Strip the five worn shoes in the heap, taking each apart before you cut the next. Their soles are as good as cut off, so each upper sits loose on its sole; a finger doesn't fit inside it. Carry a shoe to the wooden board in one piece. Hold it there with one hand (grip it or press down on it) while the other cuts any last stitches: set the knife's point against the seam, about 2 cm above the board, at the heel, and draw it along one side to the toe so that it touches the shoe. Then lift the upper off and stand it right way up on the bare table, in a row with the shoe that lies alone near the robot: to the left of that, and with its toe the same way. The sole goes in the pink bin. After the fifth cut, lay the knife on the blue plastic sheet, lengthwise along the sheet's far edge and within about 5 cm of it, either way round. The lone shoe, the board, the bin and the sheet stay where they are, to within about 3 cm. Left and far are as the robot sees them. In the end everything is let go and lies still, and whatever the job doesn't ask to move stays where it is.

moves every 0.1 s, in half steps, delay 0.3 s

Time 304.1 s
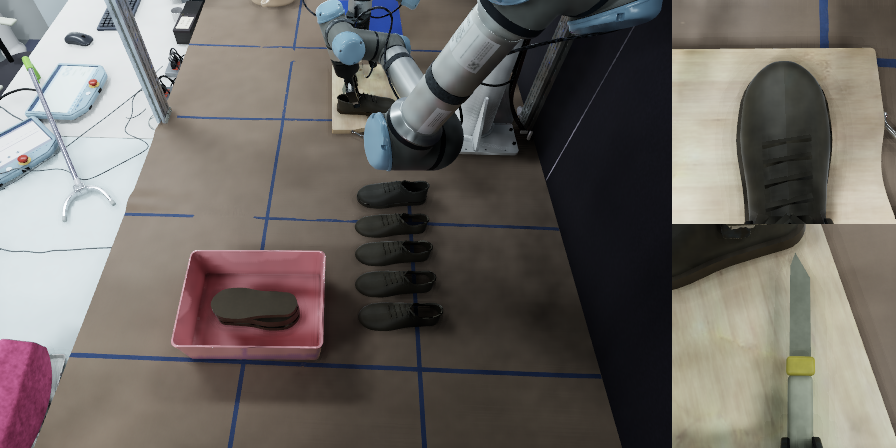C555 R515748590492598480406499533017 L515747540526596500500500400047

R524492498494518501490
R514496499496510500490
R508498499
R504498500
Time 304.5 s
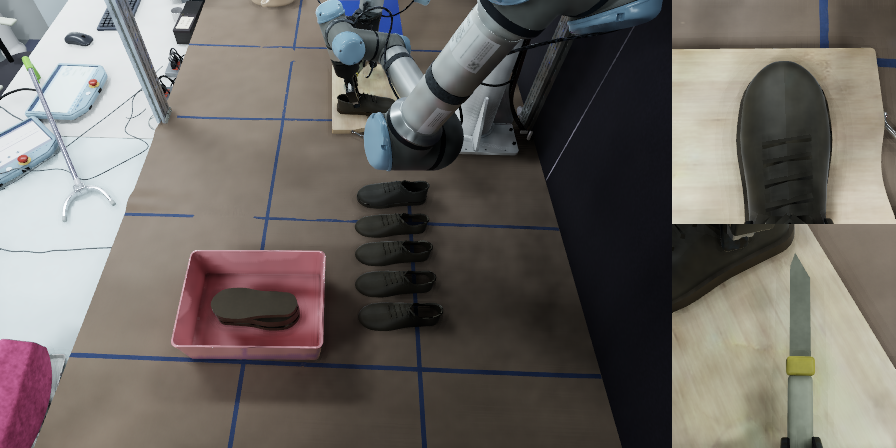C555 R521746589488597478412500547017 L515747540526596500500500400047

hold
hold
hold
hold
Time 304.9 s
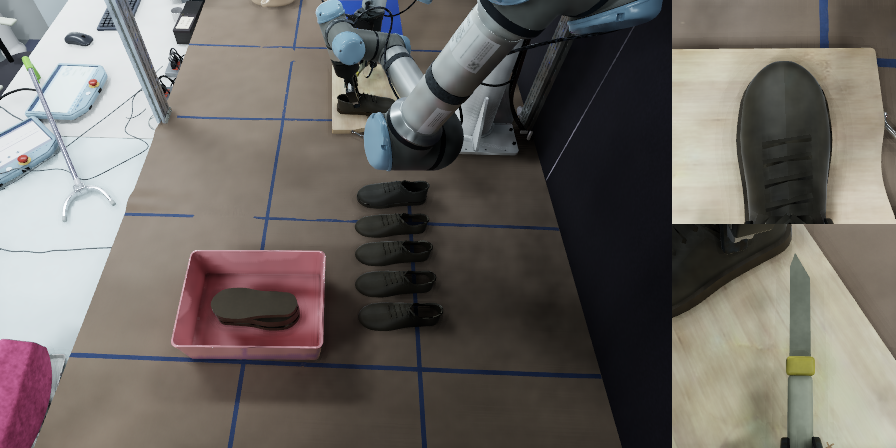C555 R522746589487597477413500549017 L515747540526596500500500400047

hold
R495504488
R492510479
R487514467
R487516467
R487516465
R487518463
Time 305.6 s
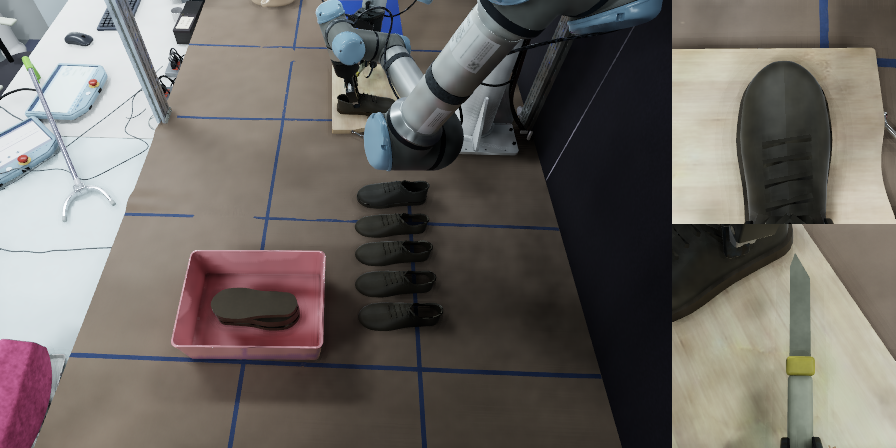C555 R521746588487596477413500549017 L515747540526596500500500400047

R486518459
R487516463
R491512465
R497508464
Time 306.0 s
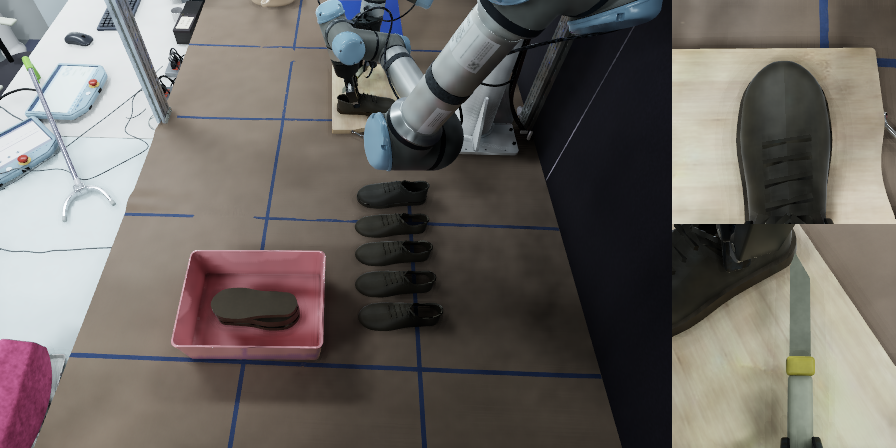C555 R520748583487596477413500549017 L515747540526596500500500400047

R510506477
R523504488
R530504499
R538502503
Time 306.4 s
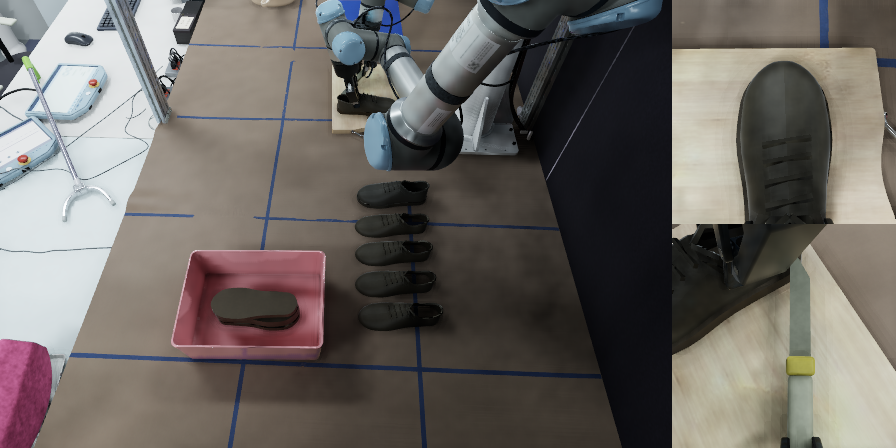C555 R519749579487596477413500549017 L515747540526596500500500400047

R545502504
R544500502
R546500502
R546500502
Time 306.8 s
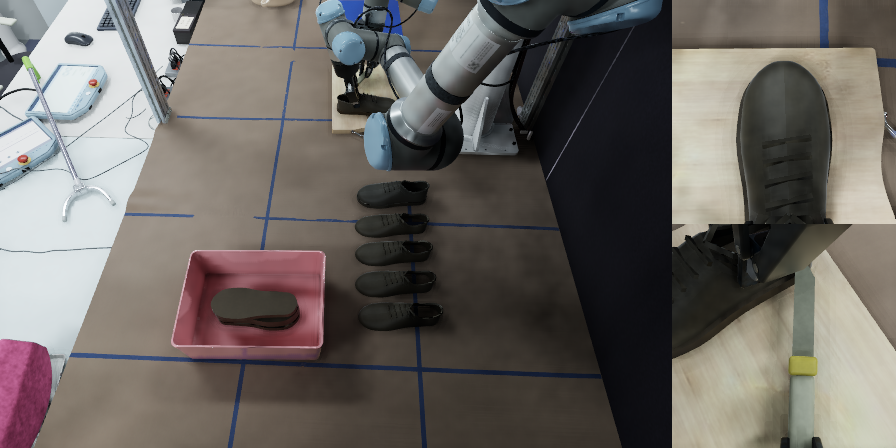C555 R522750579487597477413500549018 L515747540526596500500500400047

R546500500
R546500500
R548498500
R546498500
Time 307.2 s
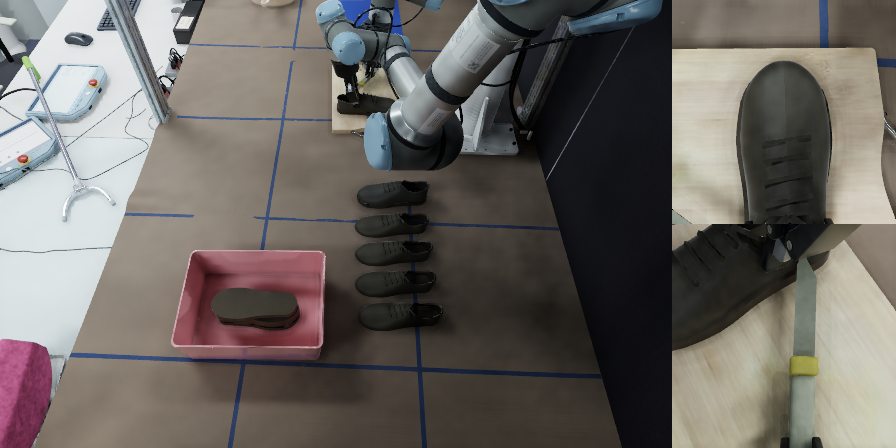C555 R528750579487597477413500549018 L515747540526596500500500400047

R548498502
R549498504
R547500504
R547500504
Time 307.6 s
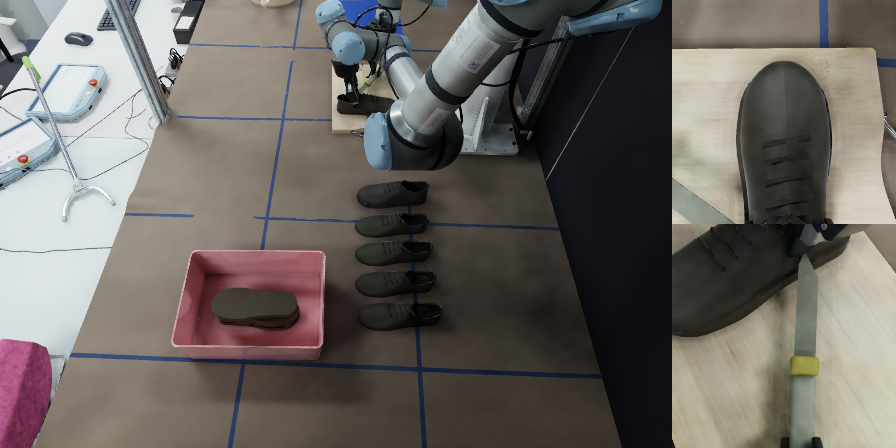C555 R533750580487597477413500549018 L515747540526596500500500400047

R547500506
R545500506
R545500506
R547500506
